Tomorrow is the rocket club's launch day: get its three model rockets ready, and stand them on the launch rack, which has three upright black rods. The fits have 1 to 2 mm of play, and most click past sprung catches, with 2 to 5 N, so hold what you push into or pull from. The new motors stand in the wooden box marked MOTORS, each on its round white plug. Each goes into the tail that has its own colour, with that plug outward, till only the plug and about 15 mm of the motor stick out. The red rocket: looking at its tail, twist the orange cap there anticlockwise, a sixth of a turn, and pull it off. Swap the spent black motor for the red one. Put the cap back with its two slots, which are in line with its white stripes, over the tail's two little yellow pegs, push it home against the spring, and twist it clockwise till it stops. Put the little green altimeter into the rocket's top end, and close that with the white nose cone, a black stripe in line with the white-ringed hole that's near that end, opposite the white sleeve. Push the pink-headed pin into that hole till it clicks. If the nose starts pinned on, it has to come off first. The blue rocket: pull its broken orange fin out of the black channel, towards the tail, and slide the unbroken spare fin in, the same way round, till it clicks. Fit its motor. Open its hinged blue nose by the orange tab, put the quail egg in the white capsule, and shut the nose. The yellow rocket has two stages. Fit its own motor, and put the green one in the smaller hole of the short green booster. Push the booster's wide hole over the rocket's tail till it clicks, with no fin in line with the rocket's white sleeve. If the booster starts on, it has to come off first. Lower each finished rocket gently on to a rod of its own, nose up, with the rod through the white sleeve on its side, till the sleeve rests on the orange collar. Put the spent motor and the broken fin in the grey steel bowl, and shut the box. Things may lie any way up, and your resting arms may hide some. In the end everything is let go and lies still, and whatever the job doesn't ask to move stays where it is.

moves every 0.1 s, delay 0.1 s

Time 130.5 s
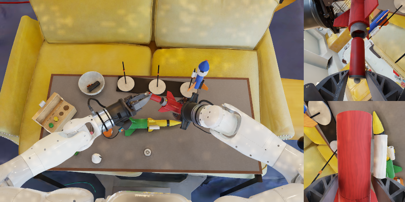C566 R522771365458578547465535413042e612701278 L495745367583503555458568560023e381718273

L505505500
L505505499
L505505499
L505505499
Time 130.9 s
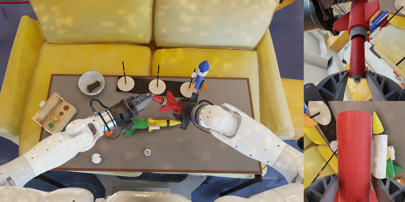C566 R522771365458578547465535413042e612701278 L497746367583503555458567560023e381719273

L505506499
L506506499
L507506499
L505504498
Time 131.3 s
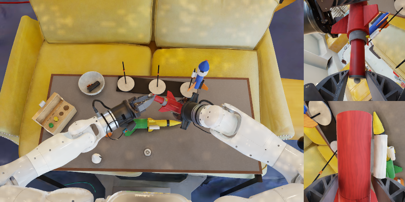C566 R523772365458578547465535413042e612701278 L499748367583503555457567560023e382721274

L505503498
L506504498
L506504498
L506504499
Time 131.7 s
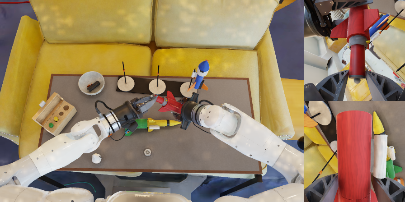C566 R523771365458577547465535413042e612701278 L500749367583503555457567560023e383723275

L506505499
L506504498
L506504498
L506504498
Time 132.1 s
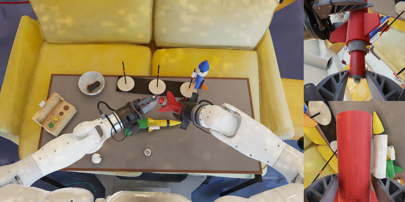C566 R523771365458578547465535413042e612701278 L502751367583503555457567560023e384725276

L506504499
L506504499
L506504498
L506504498
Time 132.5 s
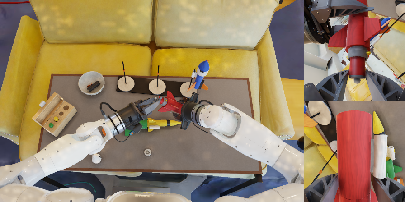C566 R523771365458578547465535413042e612701278 L504753367583503555457567560023e386727276

L506504498
L507504498
L506504499
L506504499
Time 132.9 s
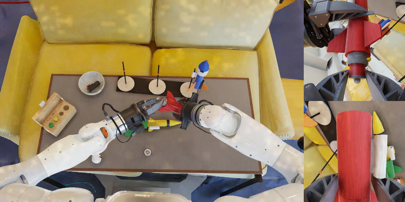C566 R523771365458578547465535413042e612701278 L506754366583503555457567560023e387728277

L506504498
L506504498
L506504498
R498499499 L500500500
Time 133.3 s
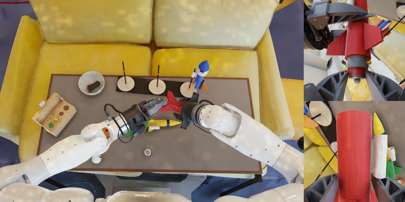C566 R523772365459578548465535413042e612701278 L508755367583503556457567560023e388730277

R497499498 L500500500500500500490
R497499498
R498499499
R498499498
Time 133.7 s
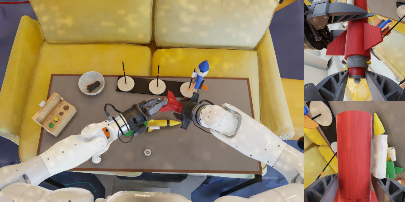C566 R523772365459578548465535413042e612701277 L508755367583503556457567560023e388730277

R498499498
R498499498 L501501499500500500516
R498499498 L501501499500500500516
L501501499499500500513
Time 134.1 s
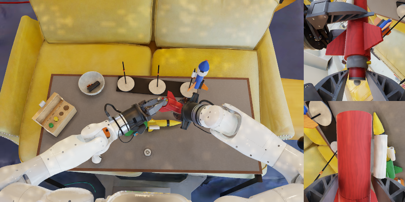C566 R522771364458578547466534413042e612701277 L508755367583503556457567561031e388730277

R504500503
R503500503
R503500503
R502500502
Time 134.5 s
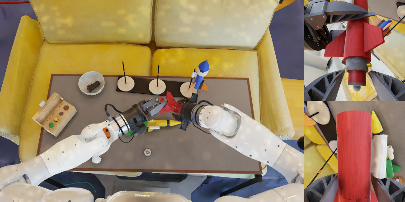C566 R522771364458578547466534413042e612701277 L508755367583503556457567560038e388730277

L495499498
L489497495
L482495492
L478493490499499500500
